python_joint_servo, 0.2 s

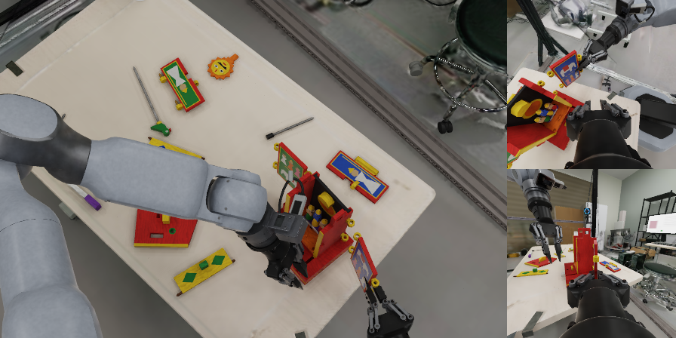R joints -49 71 -2 77 13 4 -43, 492 82 108, 40 89 -21, 91 -40 4, 8. L joints -11 -20 72 -111 -54 36 21, 390 166 128, 15 -45 -88, -90 -42 6, 26. Camera 106 -6 1335, 28 31 -91, 74 -67 0
right.servo_j([-0.863, 1.236, -0.043, 1.351, 0.230, 0.076, -0.753])
right.gripper.move(0.008)
left.servo_j([-0.197, -0.352, 1.256, -1.940, -0.936, 0.625, 0.365])
left.gripper.move(0.026)

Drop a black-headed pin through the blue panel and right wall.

right.servo_j([-0.828, 1.271, -0.050, 1.316, 0.242, 0.041, -0.768])
right.gripper.move(0.000)
left.servo_j([-0.276, -0.344, 1.383, -1.823, -0.648, 0.424, 0.626])
left.gripper.move(0.027)
